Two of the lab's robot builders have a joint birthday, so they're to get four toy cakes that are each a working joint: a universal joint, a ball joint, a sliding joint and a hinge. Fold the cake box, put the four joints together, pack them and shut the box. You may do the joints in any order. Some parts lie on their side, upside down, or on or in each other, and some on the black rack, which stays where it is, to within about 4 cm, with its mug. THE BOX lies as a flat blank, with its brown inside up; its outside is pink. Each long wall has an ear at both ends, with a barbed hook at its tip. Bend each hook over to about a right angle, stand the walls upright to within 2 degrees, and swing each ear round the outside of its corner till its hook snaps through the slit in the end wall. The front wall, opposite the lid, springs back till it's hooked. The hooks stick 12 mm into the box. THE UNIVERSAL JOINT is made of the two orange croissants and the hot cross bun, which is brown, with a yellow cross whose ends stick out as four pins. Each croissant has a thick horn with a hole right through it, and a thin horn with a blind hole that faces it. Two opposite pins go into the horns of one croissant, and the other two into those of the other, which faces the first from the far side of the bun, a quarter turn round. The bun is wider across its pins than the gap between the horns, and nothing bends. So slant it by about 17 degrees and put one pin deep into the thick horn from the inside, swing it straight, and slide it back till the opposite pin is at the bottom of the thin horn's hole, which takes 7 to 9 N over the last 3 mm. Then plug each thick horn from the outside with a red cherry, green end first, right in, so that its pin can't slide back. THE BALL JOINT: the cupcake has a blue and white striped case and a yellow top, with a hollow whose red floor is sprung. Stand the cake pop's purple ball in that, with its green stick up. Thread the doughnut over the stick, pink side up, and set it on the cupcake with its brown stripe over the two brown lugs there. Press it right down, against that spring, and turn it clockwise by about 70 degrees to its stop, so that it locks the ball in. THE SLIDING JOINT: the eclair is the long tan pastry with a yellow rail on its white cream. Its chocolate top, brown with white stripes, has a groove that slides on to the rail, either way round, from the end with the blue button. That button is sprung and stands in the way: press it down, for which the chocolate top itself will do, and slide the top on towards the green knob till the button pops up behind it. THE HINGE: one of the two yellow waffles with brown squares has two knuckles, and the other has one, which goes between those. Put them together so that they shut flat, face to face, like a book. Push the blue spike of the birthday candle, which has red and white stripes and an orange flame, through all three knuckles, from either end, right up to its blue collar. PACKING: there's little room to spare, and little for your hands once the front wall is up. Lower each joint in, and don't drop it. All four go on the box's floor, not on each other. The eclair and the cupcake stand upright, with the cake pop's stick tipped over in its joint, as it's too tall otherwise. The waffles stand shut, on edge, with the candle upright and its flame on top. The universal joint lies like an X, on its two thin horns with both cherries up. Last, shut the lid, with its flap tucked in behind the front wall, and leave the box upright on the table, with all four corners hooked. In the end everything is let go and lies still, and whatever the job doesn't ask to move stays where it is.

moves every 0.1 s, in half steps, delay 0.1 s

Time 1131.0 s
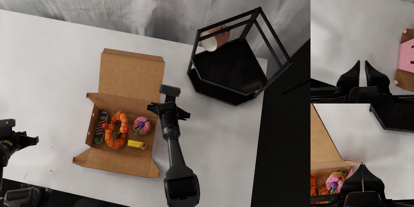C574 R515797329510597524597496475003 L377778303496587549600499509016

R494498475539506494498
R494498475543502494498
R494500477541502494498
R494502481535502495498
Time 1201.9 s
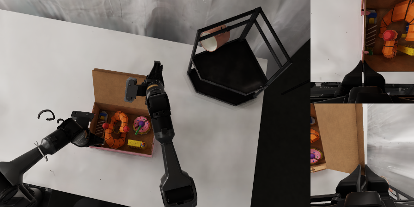C574 R498751349492576565513436576010 L434796298501600499599499485005

R497506492496498500495
R497506492496498498495
R497506494496498498495
R496502496
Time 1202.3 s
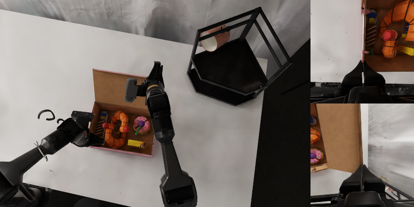C574 R498752348492577563513438577003 L434796298501600499599499485005

R496498496
R496498498
R496498498
R496498496500500500506
R496498498
R496498498
R496498498
R496498498
R496498498
R496498498
R496498498
hold
R495494485508496501500
R495492471516494504500
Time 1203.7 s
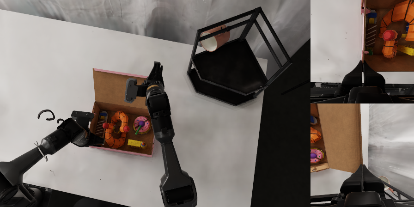C574 R498752348492577564513437577003 L434796298501600499599499485005

R490486461524490504500
R486484456528488505500
R484486460534486503500
R481490466538482504500
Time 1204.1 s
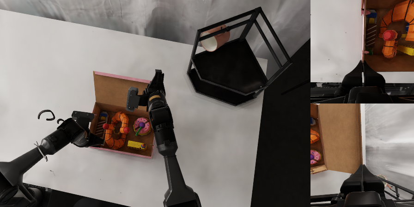C574 R498750342488566574513427567003 L434796298501600499599499483005

R483492472542482502500
R484494476544482500500
R486496479544484498500
R488498481545486496500
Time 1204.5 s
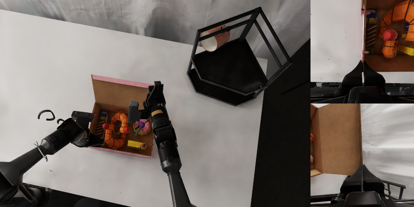C574 R496749339480546587509413548003 L434796298500600499599499484005

R490498481547490496500
R490498481547492494500
R488498479545494494500
R490498479545496492500
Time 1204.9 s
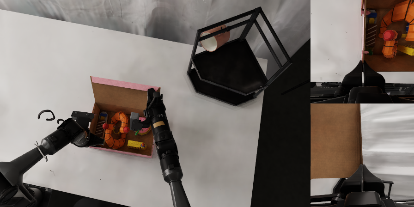C574 R496750336477523595505403525003 L434796298500600499599499485005

R490498477547498491500
R490496479547500491500
R492496481549502491500
R492496481549504491500
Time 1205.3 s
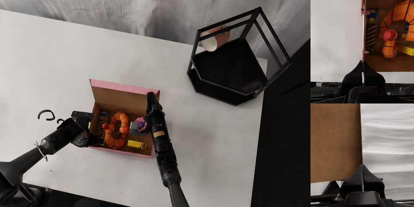C574 R495750333478500598501400500003 L434796298500600499599499484005

R491494485535504493500
R493494489518502496500
R493494493508500499500
R494494495
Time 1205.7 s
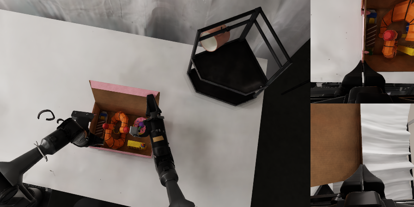C574 R495750332479488597499401487003 L434796298501600499599499484005

R494494497
R494494497
R494494495
R494494497
R494494497
R494494497
R494494497
R494494497
R494496497
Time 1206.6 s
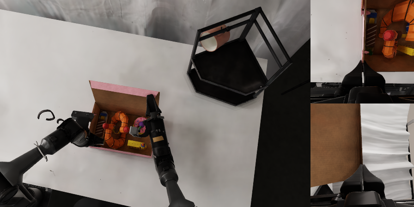C574 R495750332479487597499401487003 L434796298501600499599499484005

R494496497
R496496498
R498498498
R498498498
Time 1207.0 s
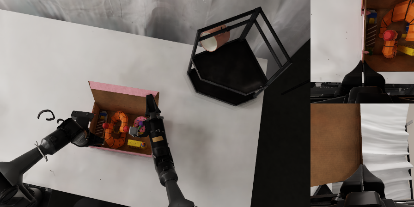C574 R495750332479486597499401486003 L434796298501600499599499485005

R498498498
hold
R498498498
R498498498
R498498498
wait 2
R498498500500500498517
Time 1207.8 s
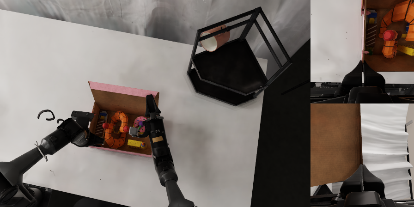C574 R495750332479486597499401486003 L434796298501600499599499485005

R498498500500500498517
R502500500500500498510
R508500503
R510500503
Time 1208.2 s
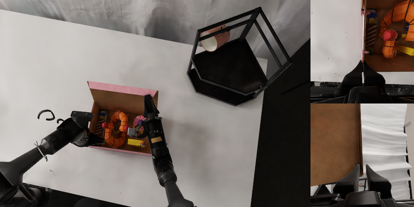C574 R493749331478485596499401484019 L434796298501600499599499487005

R510502503
R516508475
R521512446
R519516424496500500500
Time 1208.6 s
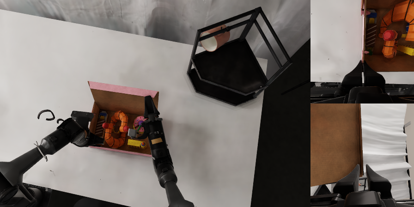C574 R494750327478485596499401485019 L434796298501600499599499485005

R512514417496496500500
R509512431496496500500
R496506435487490509500
R482502434480486518500
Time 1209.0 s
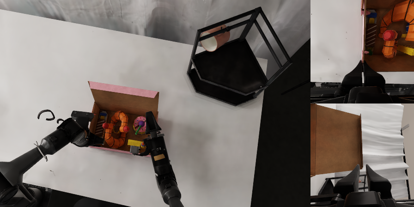C574 R494751314474486596500401486019 L434796298501600499599499485005

R473488471473484532500
R469480513468486537500
R471460555468492541495
R470442577470494543495
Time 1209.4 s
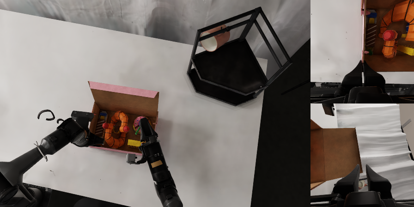C574 R488746313468493594519402499017 L434796298501600499599499485005

R473432592472498543493
R478436602470498543494
R486440603468500543495
R496440600466502543495
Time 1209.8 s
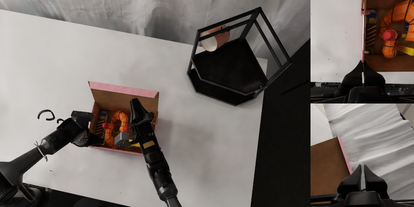C574 R481731327466495594544411511007 L434796298501600499599499485005

R501444593464502541495
R504450587464502539500
R508460581462504539500
R513468576462506539500
